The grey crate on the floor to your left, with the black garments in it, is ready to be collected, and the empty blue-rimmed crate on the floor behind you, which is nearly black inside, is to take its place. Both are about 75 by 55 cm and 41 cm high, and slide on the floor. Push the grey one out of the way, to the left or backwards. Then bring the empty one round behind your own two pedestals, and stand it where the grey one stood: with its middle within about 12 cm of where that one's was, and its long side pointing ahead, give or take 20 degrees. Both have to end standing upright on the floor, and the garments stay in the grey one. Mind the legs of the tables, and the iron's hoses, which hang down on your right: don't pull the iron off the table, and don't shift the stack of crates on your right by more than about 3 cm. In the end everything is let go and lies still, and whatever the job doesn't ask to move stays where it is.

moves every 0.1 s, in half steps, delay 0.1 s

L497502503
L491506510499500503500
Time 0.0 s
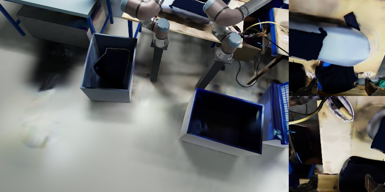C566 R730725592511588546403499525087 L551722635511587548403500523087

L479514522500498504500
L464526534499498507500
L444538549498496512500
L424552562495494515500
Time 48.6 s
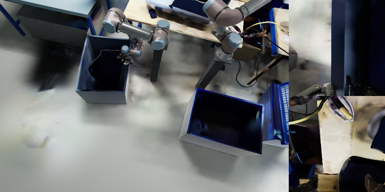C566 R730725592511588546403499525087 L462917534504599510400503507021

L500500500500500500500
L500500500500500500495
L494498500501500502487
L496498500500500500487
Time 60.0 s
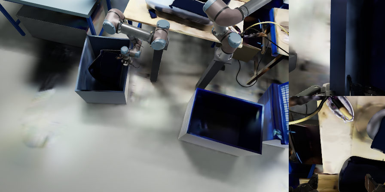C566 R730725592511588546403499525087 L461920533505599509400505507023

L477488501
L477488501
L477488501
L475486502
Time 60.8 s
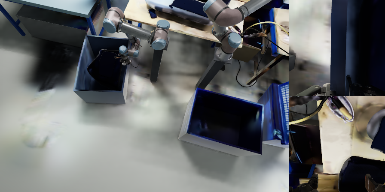C566 R730725592511588546403499525087 L457918533505599509400505507022

L474492500
L474494500
L475494502
L475496502
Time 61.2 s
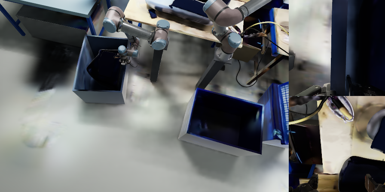C566 R730725592511588546403499525087 L455917533505599509400505507022

L475496502
L475496502
L474496500
L474496500
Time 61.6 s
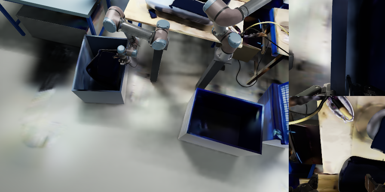C566 R730725592511588546403499525087 L453916533505599509400505507021

L474498500
L474498500
L474498500
L472496501
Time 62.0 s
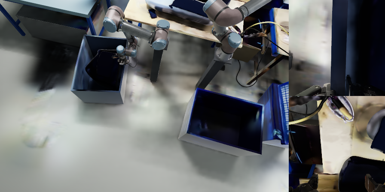C566 R730725592511588546403499525087 L451916532506599509400505507021

L473496502
L473496502
L475496502
L478496500
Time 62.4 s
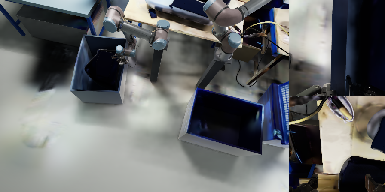C566 R730725592511588546403499525087 L449916532506599509400505507021

L478496500
L480498499
L481498501
L481498501
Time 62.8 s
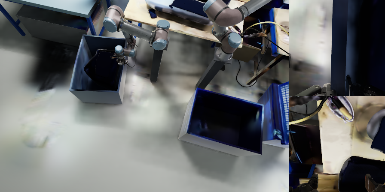C566 R730725592511588546403499525087 L447916532506599509400505507021

L481496501
L481496501
L481496501
L481496501
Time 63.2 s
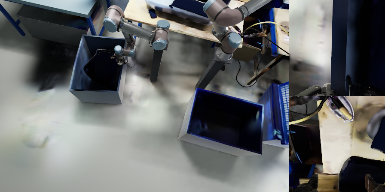C566 R730725592511588546403499525087 L446916532506599509400505507021

L483498501
L483498501
L483498501501502502490
L486496502
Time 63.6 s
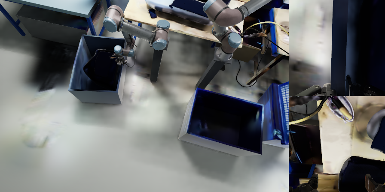C566 R730725592511588546403499525087 L445916532506599509400505508021

L484496502
L484496502
L484496502
L484496502
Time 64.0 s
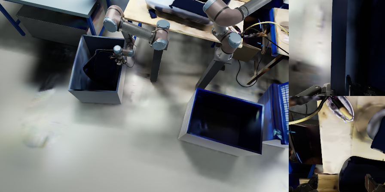C566 R730725592511588546403499525087 L444916532506599509400505508021

L486496502
L486496502
L487498501
L488498503
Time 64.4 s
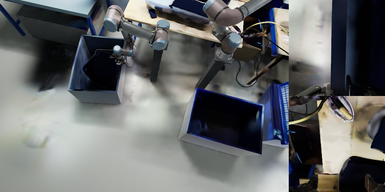C566 R730725592511588546403499525087 L444916532506599509400505508021

L490498502
L490498502
L492498501
L492498501
L492498501
L492498501
L492498501
L492498501
L492498501
L492496501
L490496502
L490496502
L488496503
L487494501
L486494502
L483494501
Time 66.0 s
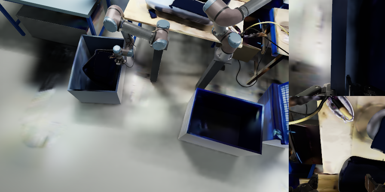C566 R730725592511588546403499525087 L443916532506599509400505508021

L481494501
L478494500
L478494500
L477496501
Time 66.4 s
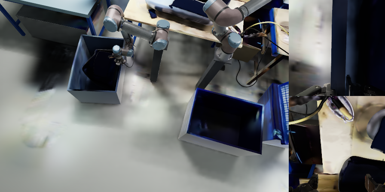C566 R730725592511588546403499525087 L442916532506599509400505508021

L476496499
L474496500
L472496501501502502490
L471496499
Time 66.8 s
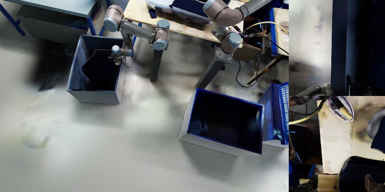C566 R730725592511588546403499525087 L440916532506599509400505508021

L471496499
L471496499
L471496499
L472496501
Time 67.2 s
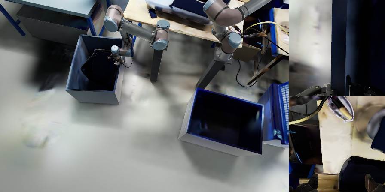C566 R730725592511588546403499525087 L438916531506599509401505509021

L472496501
L470496501499502503490
L470496499
L470496499
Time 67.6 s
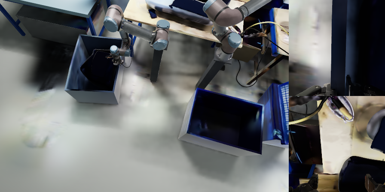C566 R730725592511588546403499525087 L436916531506599509401505510021

L470496499
L471494499
L471494499
L471494499
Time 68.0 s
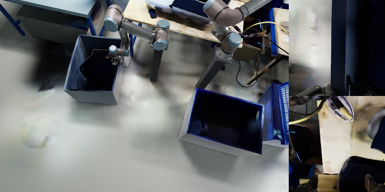C566 R730725592511588546403499525087 L434915531506599509401505510021

L471496499
L470496499
L470496501
L470496501
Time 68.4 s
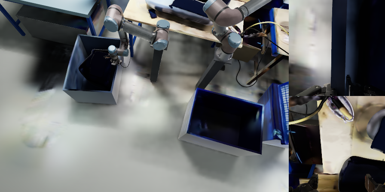C566 R730725592511588546403499525087 L431915531506599509401505510021

L470496501
L471496499
L471494499
L471494499
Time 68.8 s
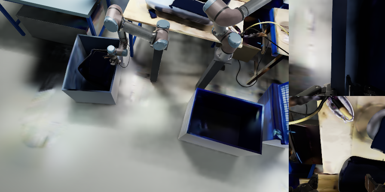C566 R730725592511588546403499525087 L429915530506599509401505510021

L470494499501502502490
L470494499
L470496501
L470496501
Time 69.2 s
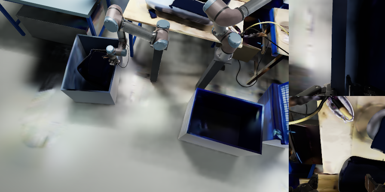C566 R730725592511588546403499525087 L427915530506599509401505511021

L470496501
L470494501
L474494500
L477494501
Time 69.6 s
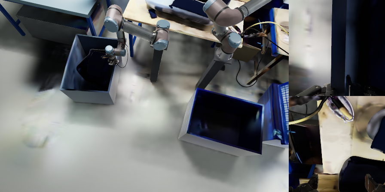C566 R730725592511588546403499525087 L424915530506599509401505511021

L477494501
L478496500
L478496500
L478496500
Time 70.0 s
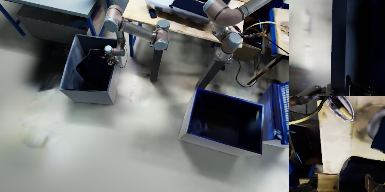C566 R730725592511588546403499525087 L423915530506599509401505511021

L478496500
L481496501
L481494501
L481494501
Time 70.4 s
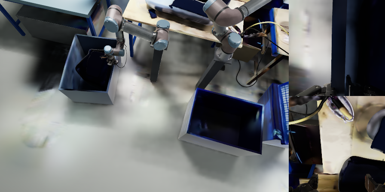C566 R730725592511588546403499525087 L422915530506599509401505511021

L481494501
L481494501
L481494501
L481496501
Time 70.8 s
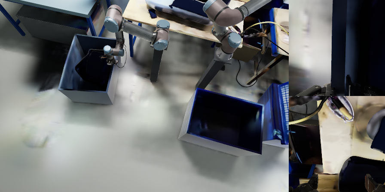C566 R730725592511588546403499525087 L421915530506599509401505511021

L481496501
L481496501
L481496501
L483496501
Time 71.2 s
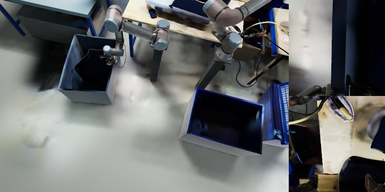C566 R730725592511588546403499525087 L419915530506599509401505511021

L486496502
L487496501
L490496502
L490496502
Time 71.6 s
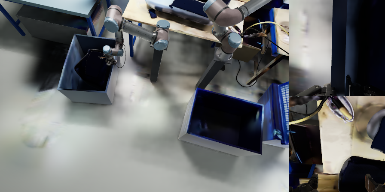C566 R730725592511588546403499525087 L419915530506599509401505511021

L490496502
L490496502
L490496502
L490496502
L490496502
L490496502
L490496502
L490496502
L490496502
L490496502
L487494501
L487494501
L486494502
L483492501
L481492501
L479490502
L479490502
L477490501501502502490
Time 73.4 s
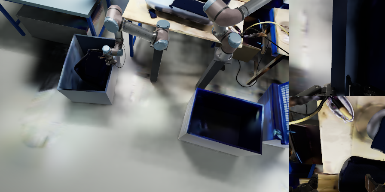C566 R730725592511588546403499525087 L418915530506599509401505511021

L475492502
L473492502
L471494503
L470494501
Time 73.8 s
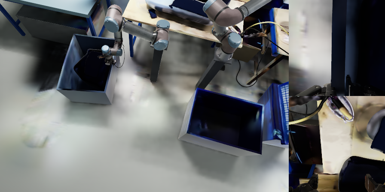C566 R730725592511588546403499525087 L416914530506599509401505512021

L470494501
L470494501
L470494501
L470494501
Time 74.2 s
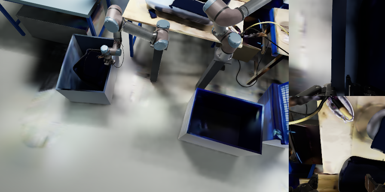C566 R730725592511588546403499525087 L414914530506599509401505512021

L470494501502502504490
L470494501
L470494501
L471496503
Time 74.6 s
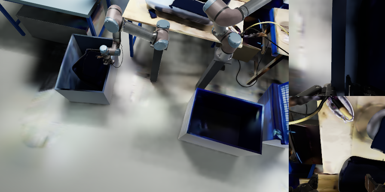C566 R730725592511588546403499525087 L412914530506599509401505512021

L471496503
L473496502
L473496502
L472498501
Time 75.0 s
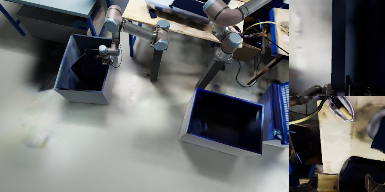C566 R730725592511588546403499525087 L409914530506599509401504513020

L474498500
L472498501
L475498502
L475498502
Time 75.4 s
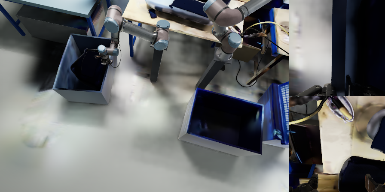C566 R730725592511588546403499525087 L407913530506599509401504513020

L475498502
L475498502
L475498502
L475498502
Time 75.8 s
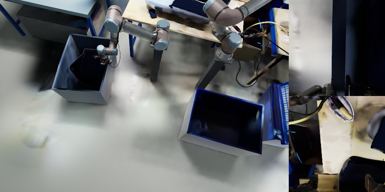C566 R730725592511588546403499525087 L404913530506599509401504513020

L474498500
L472498501
L472498501
L472498501
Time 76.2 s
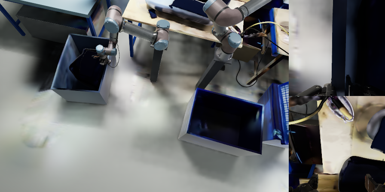C566 R730725592511588546403499525087 L402913530506599509401504513020

L475498502
L475498502
L475498502
L479498502
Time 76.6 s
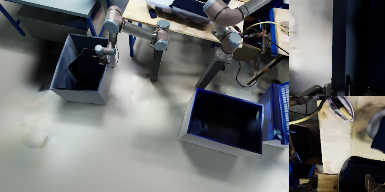C566 R730725592511588546403499525087 L400913530506599509401504513020

L479498502
L481498501
L481500501
L481500501
